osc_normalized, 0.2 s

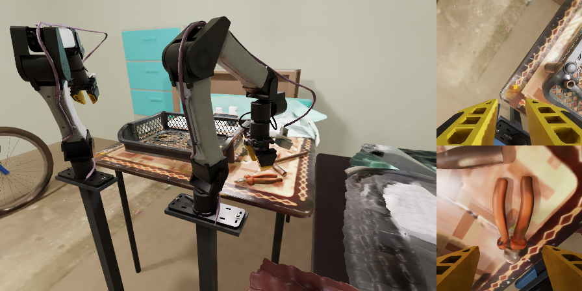R 199 -319 70, 1 -3 -100, -82 -58 1, 71. L 182 385 220, 30 20 -93, 57 -82 1, 31. Camera -414 -449 373, 85 37 -37, 40 -92 -1

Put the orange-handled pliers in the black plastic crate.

[-0.012, -0.015, -0.104, 0.006, -0.004, -0.021, -0.52, 0.000, 0.000, 0.000, 0.000, 0.000, 0.000, 0.33]
